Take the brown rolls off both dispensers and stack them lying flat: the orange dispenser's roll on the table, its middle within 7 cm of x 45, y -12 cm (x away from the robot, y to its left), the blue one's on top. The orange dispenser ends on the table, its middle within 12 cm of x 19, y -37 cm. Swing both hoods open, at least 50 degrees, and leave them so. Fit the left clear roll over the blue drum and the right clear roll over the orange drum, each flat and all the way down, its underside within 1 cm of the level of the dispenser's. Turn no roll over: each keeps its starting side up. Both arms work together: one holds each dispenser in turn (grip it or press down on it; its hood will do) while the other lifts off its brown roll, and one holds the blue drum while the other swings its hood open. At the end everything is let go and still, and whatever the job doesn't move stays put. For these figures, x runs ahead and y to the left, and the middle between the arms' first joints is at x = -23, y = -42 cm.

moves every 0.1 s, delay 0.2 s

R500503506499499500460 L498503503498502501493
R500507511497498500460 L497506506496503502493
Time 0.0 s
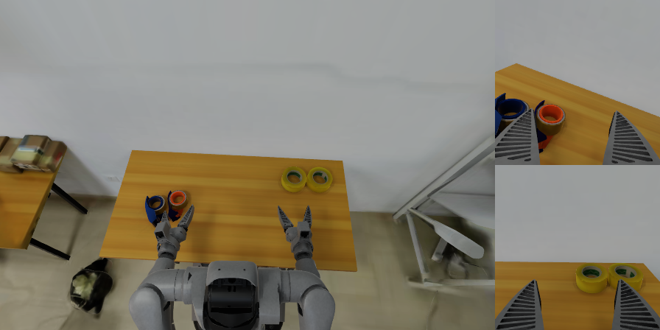C559 R550796373497533594600503502119e531759210 L424802373502538592595472510119e435759211

R499511522495496499460 L497508512494507503500e464533520
R498513531493495499480 L494512516492509505500e453544533
R497508528495496499488 L498508516494508505500
R498505530496496499500 L498506516494508504500
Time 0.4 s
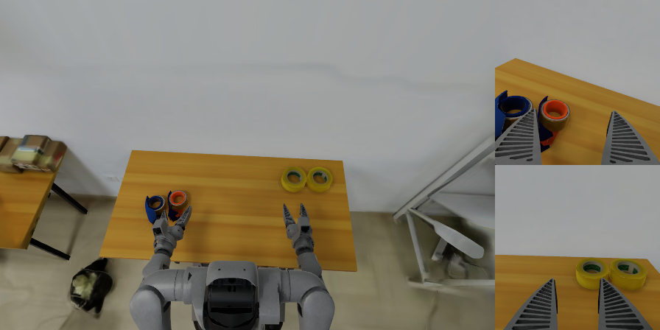C559 R550802378495540592600502505062e534770218 L421806375505546589597476507112e428766216

R498512532494495499500 L495509516492509504500
R499512531494495499500 L496508517493508504500e458527545
R499511532494495498500 L495509517494508505500e455517543
R500513533493495498500 L491513515493509507500
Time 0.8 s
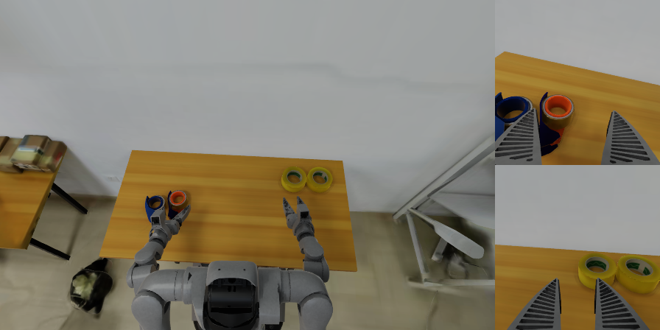C559 R550807389490548587599502510055e542789239 L420811380512556582598482498112e414780232

R500511531494495498500 L493511514493509505500
R499511532494495498500 L491511514493509506500e433477534
R498515533493495498500 L486514515492509508500
R502514530493496497500e564490549 L487511515493508507500
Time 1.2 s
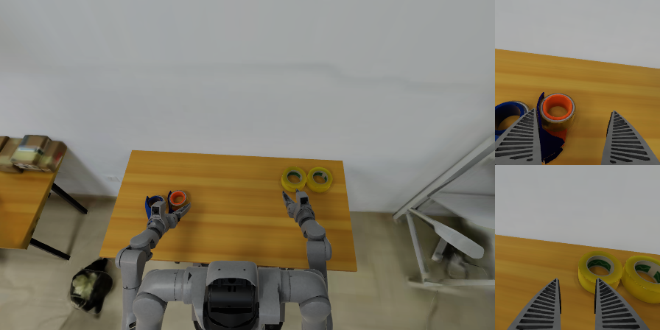C559 R550813400485556581599501517055e553797262 L418816385518564575598488488112e395781247

R509514531492496496500e561484552 L490511514493509506500e457471536
R510515534492496495500e550482555 L490513513493509506500
R511511534494497495500 L490510513494508506500
R507504522497498497500 L494505509496505504500e477472520
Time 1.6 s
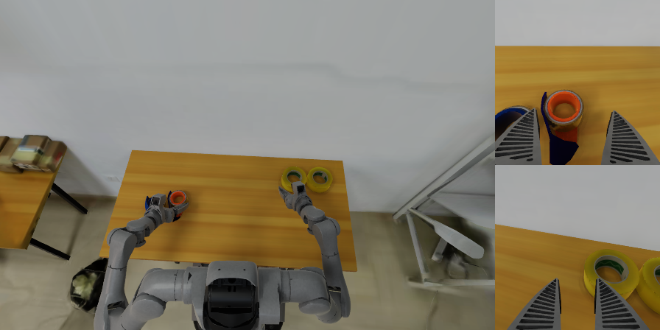C559 R548820410480565574597502524055e570796279 L415821390520573565597494477112e376771260

R503504516497498499500 L494504506497504503500e479469516
R499507513496497499500e519487519 L495507506497504503500
R500507513497498499500e521485518 L496507505496504503500
R506503514499499498500 L496503506497503502500e486472514
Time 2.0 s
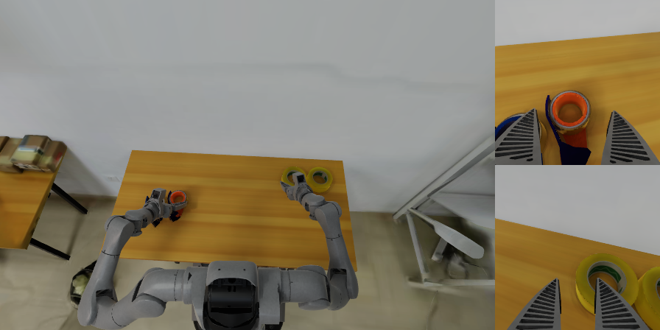C559 R549824419480570569596501528055e578791292 L413824394521578559595498470112e367760270

R503503511498499498500 L497502504498503502500e486468511
R501502509 L496505502498502502500
R501502507499499500500e516487507 L498505501498502501500
R500503505499499500500e520484505 L499503502e493476507
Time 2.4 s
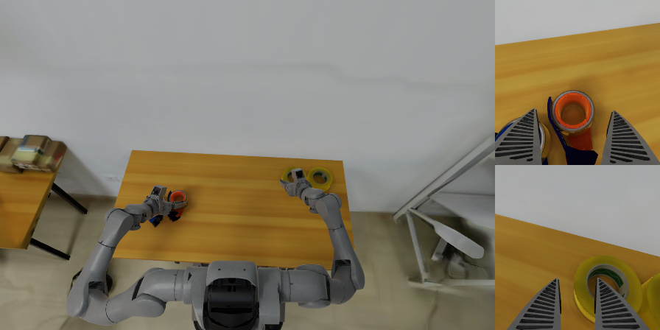C559 R550826423480572566596500529055e583787297 L411825396521580556594500466112e362751275

R507501507499500498500 L498501504499502501500e492472508
R504501507 L497504501498502502500
R501502505e512488506 L499504500
R500502502e512489503 Le498489503
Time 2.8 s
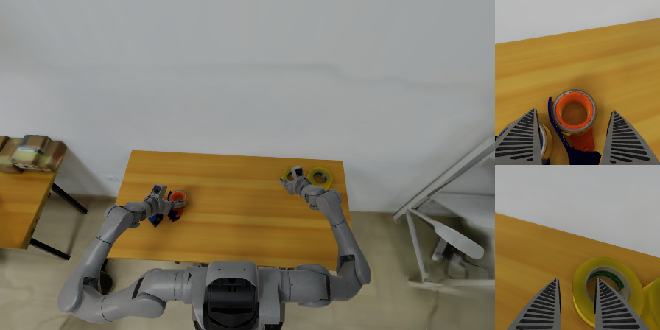C559 R550827425479573565595500531055e588783300 L411827397521581554593500463112e360744278

R505499503 Le498490502
R501499501
hold
hold
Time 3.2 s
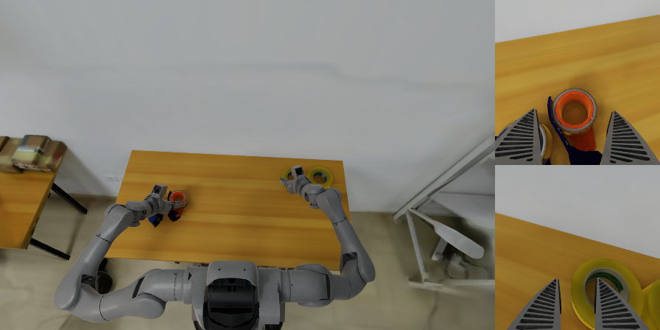C559 R550827426479574565595500531055e591781300 L411827397521582553593500462112e360741279

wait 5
R500503501 L501502502
R500505502 L501505504
R501509504499499500500e510491501 L503510510
R502512505e511489501 L504512513
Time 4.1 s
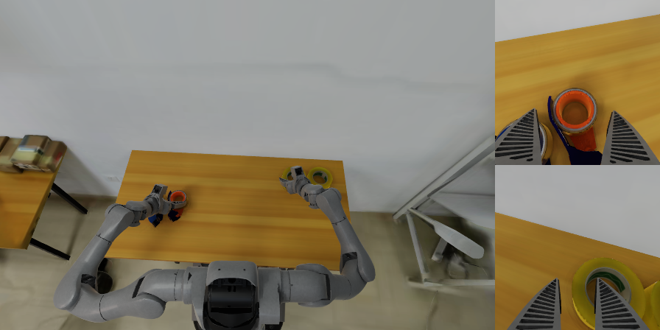C559 R549828426479574564595500531055e591780300 L411828397521582553593500463112e360740280

R505506506 L501506513
R502505505 L500505511
R501507504 L500507509
R500507504e504496499 L499506509
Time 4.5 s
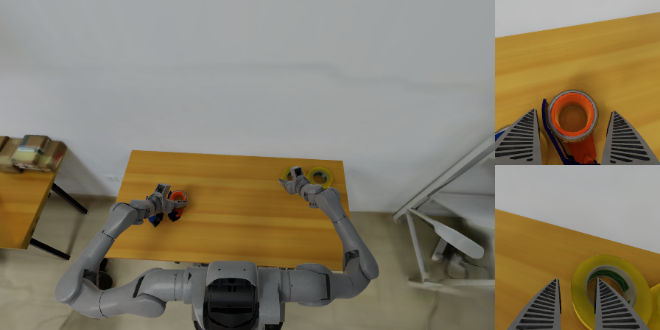C559 R549832427478574563595501532055e593778301 L413833400522582553593499463112e360740284

R500505503e505495500 L498504508e502511504
R503501503 L498502506e502512501
R502501502 L501503502
R500503502 L500505501
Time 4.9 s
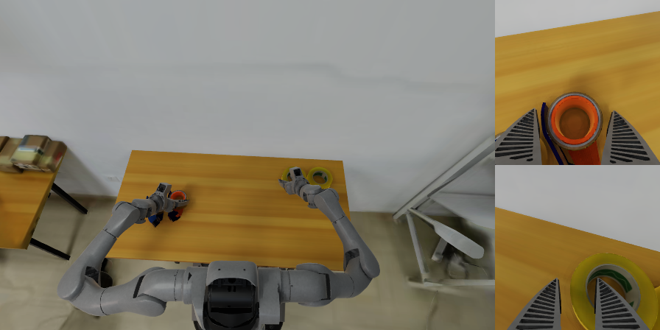C559 R549835428478574563595501532055e594777301 L413835403521582553593500463112e360741286

R500504502 L499506501
R500504503 L500505503
R500504503 L500505503
R500502502 L499502503
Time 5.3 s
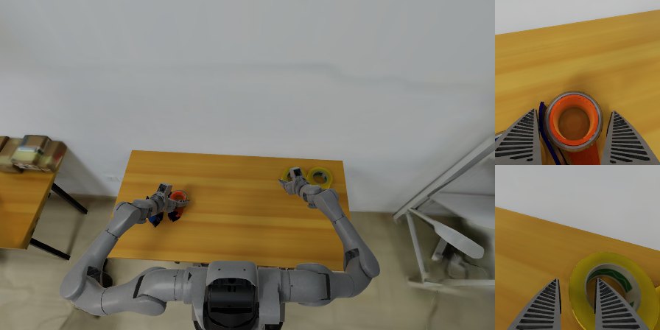C559 R550836428479574563595501531055e594777301 L413837403521582553593500463112e360743287

L499501502
Le501506499
Le501506499
hold
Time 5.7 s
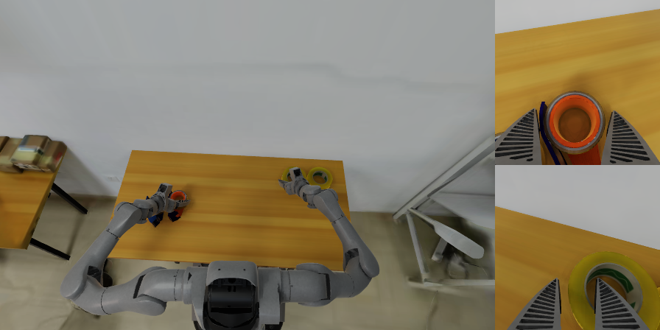C559 R550837429479574563595501531055e594777301 L413838403521582553593500463112e361744287

hold
hold
hold
hold
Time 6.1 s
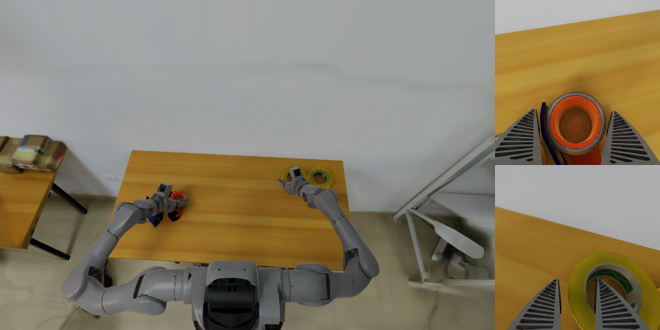C559 R550837429479574563595500532055e594778301 L413838404521582553593500463112e361745287

hold
hold
R500500500500500500460 L501500500500500500460
R500500500500500500460 L500500500500500500460
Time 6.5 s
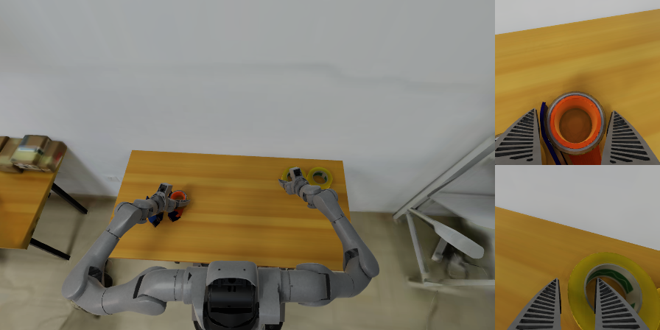C559 R550837429479574563595500532055e594778301 L413838404521582553593500463112e361745287

R500500500500500500463 L500500499500500500467
R500500500500500500470 L499500499500500500468
R500500500500500500470 L499501499500500500468
R500500500500500500470 L500501500
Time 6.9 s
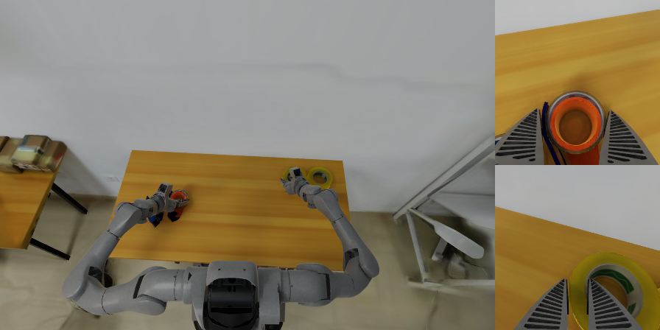C559 R549837429479574563595500532030e594778301 L413838404521582553593500463103e361745287

R500496500 L500496500
R500492500 L500491500
R495482500 L502478500
R490473501501498500490 L503470500500501500490
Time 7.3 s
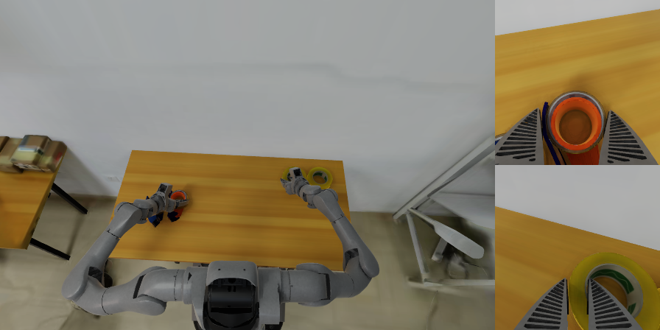C559 R550837429479574563595500532030e594777301 L413837404521582553593500463102e361745287

R476479503501494500490 L518476501500506500472
R468489503501492500490 L532487501500510500472
R466494502500491500490e500493515 L535490501500510499472
R469494503501492500490e500492515 L535490504502510499490
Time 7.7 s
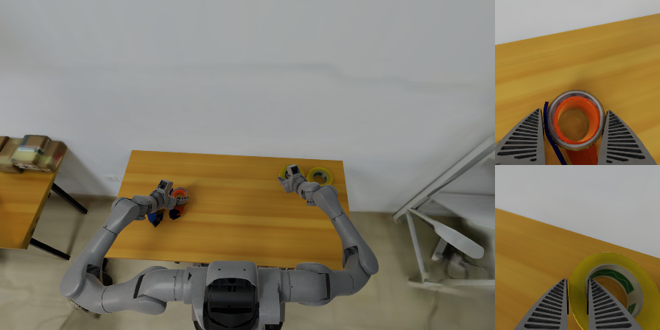C559 R543831428476575562593500536030e593777304 L417830402523583551591500458098e360742289

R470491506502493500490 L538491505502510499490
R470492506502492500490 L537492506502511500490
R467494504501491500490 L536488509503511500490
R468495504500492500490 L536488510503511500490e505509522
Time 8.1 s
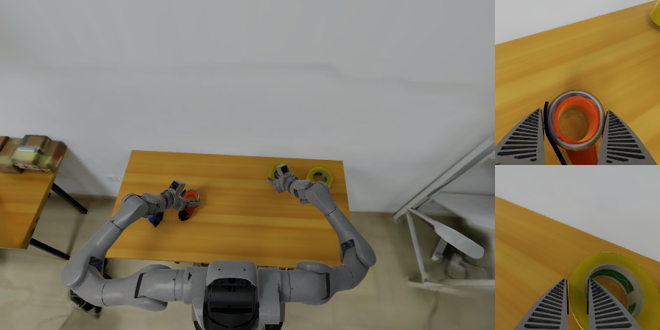C559 R530831428469575559588500547030e592776310 L432831400531583546584499445098e361740296

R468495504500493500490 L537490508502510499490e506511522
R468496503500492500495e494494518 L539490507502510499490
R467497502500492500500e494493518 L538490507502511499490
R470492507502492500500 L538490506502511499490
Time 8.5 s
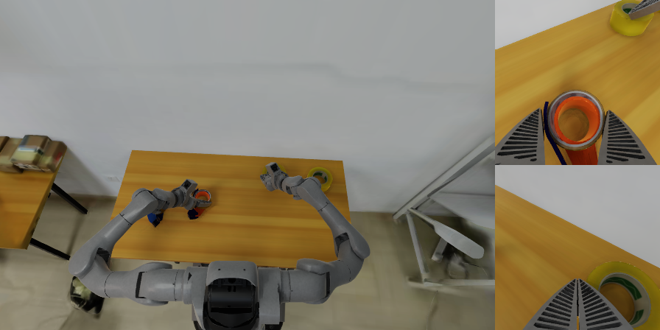C559 R516831428462575554582501557000e588775316 L446830400538583541575499433098e363743304

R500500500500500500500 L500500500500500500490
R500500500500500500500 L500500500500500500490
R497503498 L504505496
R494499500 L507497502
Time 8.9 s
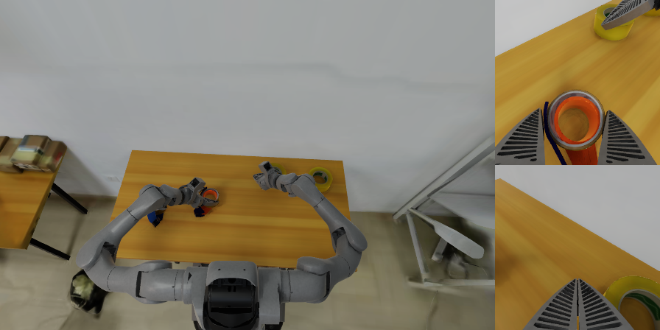C559 R509831429459575552579500562000e587774320 L454830400541583538569499427098e365745310

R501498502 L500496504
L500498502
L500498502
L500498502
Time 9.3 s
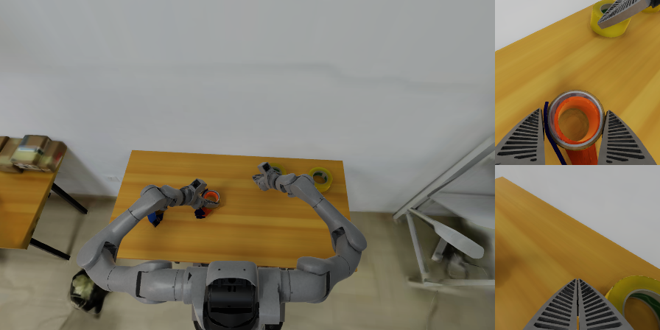C559 R508831428458575551578501563000e587774320 L456830399542583537568499426097e365745310

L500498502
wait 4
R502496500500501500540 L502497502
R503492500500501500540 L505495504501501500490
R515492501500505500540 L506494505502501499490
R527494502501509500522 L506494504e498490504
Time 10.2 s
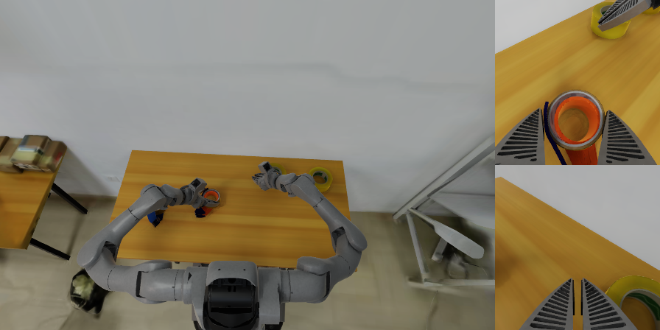C559 R509830429459575552578500562022e587774320 L456829401542583538568499426097e366745311

R531500501500510500513e513498485 L519496502501505500490e503493514
R528504498499510501505e513497486 L531495502501509500490
R529501502501510500500 L537494504502511499490
R516501500501505500500 L536497503501510499490
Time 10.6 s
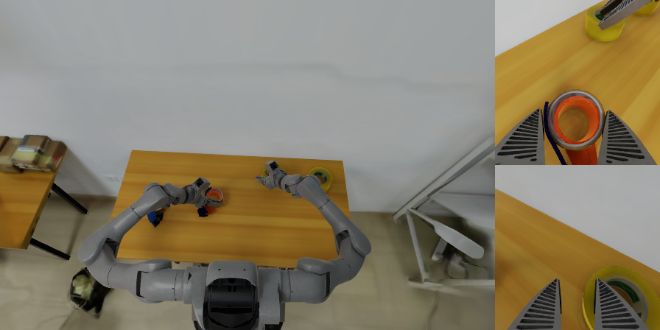C559 R519828430465574557585500553054e590773317 L461828401544582536564499423097e367744315

R503502498 L533498502500509500490
R498499499 L528498502500508500490e510496523
L522497502501506500490e507492518
L513494506502503499490
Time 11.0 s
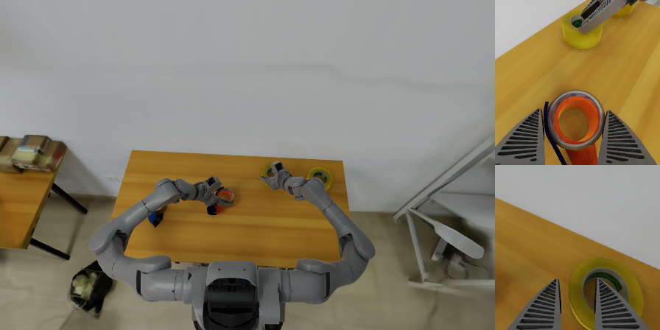C559 R525828430469574559588500547055e592773314 L475829400549582529552499415097e371747324

L508501503
Re504495501 L504509500
Re505494501 L503511499
L502510498e500496503
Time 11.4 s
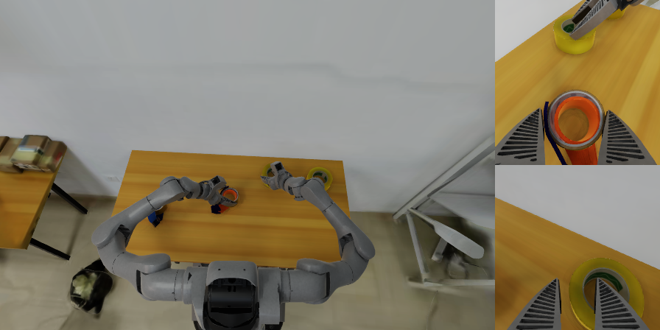C559 R525828430468574559588500547055e592773314 L479829401550581529549500413097e373745328

L502508498e500494504
L500502502500501500490
L501503501
L501505501
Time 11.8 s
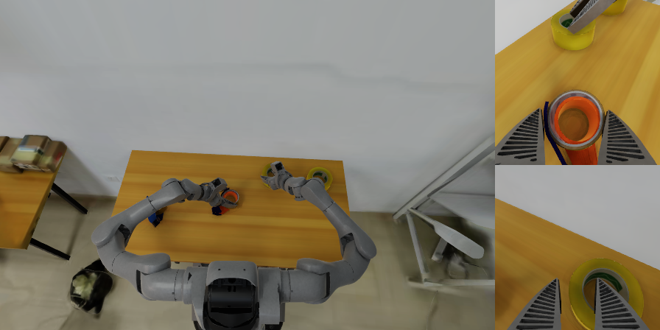C559 R525828431469574560588500547055e593772314 L480833401551582528548500413097e374745328

L501506500
L501505499
L501503498
L501502498
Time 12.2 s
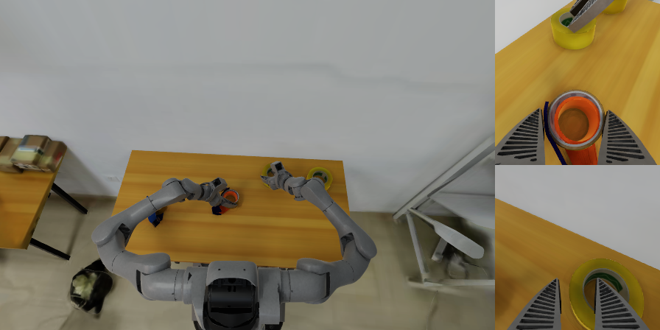C559 R525828430468574559588500547055e593772314 L480834401551582528548500412097e374745329

L501502498
L501502498
L501502498
L501501498
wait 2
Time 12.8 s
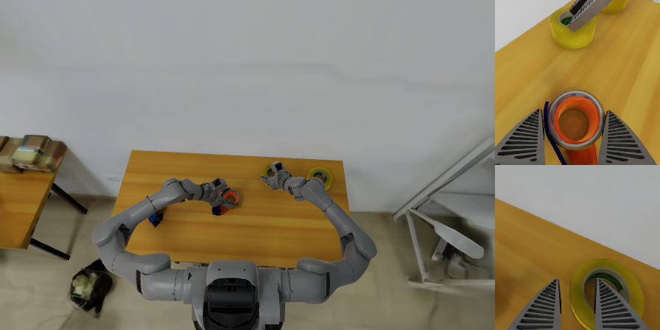C559 R525828430468574559588500547055e593772314 L480834401551582528548500412097e374745329

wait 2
R499504501
R499508501
R499512503
R499514503
R499513502
R500511502
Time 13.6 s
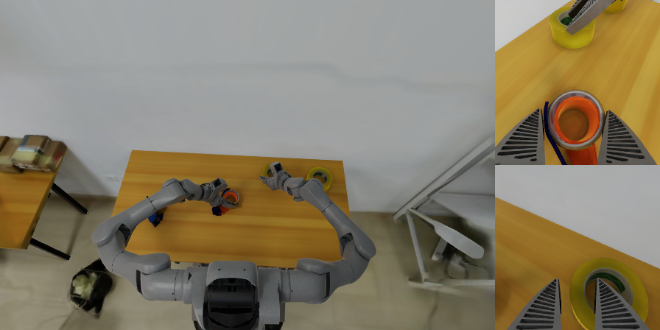C559 R524831431468574560588500547055e593772314 L480834401551582528548500412097e374745329

R501509502
R501509501
R500508501
R500508501
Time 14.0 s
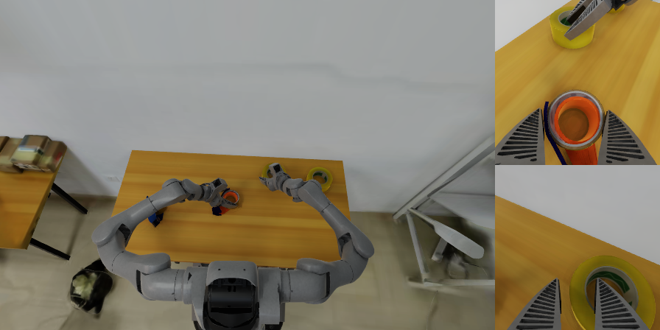C559 R524834432468574560588500547055e592773314 L480834401551582528548500412097e374745329

R500508502
R501507501
R501504501
R501502500
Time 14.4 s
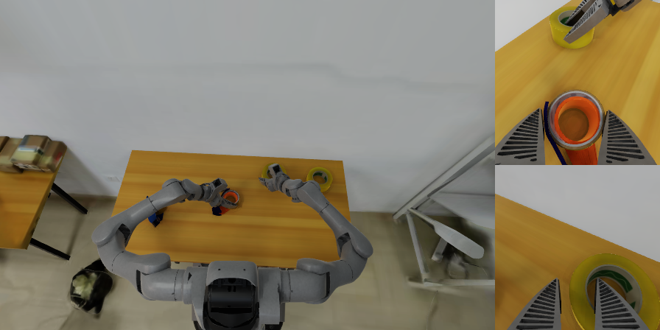C559 R523836432468574559588500547055e591774313 L480834401551582528548500412097e374745329

R501502500
R502502500
R502502500
R502502500
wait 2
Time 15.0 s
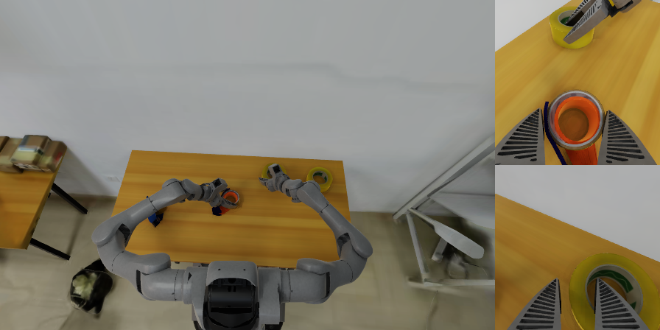C559 R523837432468574560588500547055e591774313 L480834401551582528548500412097e374745329

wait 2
R500500500500500500460
R500500500500500500460
R500500500500500500463
R500500500500500500470
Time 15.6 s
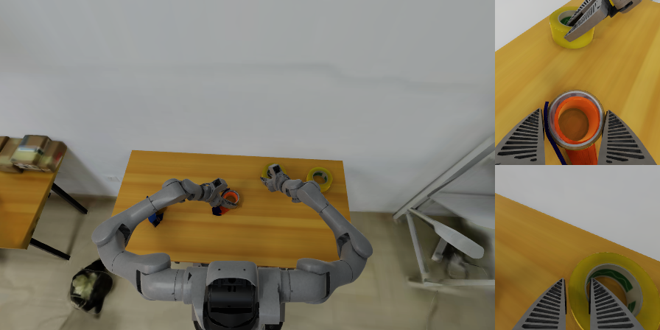C559 R523837432468574559588500547034e591774313 L480834401551582528548500412097e374745329

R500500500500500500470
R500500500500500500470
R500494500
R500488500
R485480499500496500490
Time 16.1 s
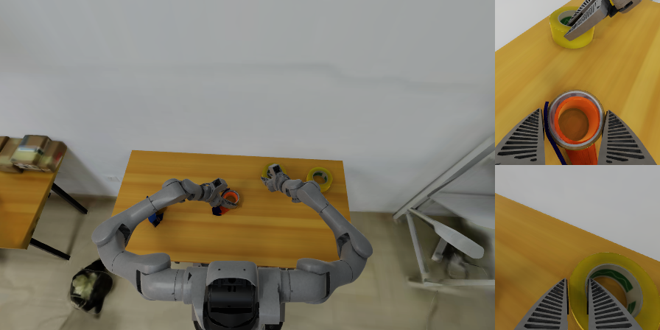C559 R524837432468574559588500547030e591774314 L480834401551582528548500412097e374745329

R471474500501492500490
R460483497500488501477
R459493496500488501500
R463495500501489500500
